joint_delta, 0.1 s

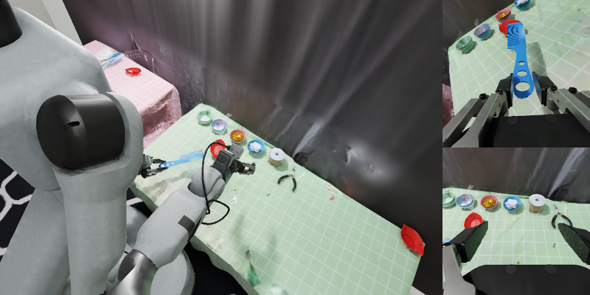R joints -93 74 28 114 15 -26 2, 417 -212 222, 80 10 -59, 11 -99 -2, 100. L joints 77 -53 34 -93 -12 -2 -41, 257 80 84, 79 -24 -57, -46 -84 -28, 28. Camera -78 -510 1009, 48 39 -78, 63 -78 0

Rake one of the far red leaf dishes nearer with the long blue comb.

L477562501471524528531472
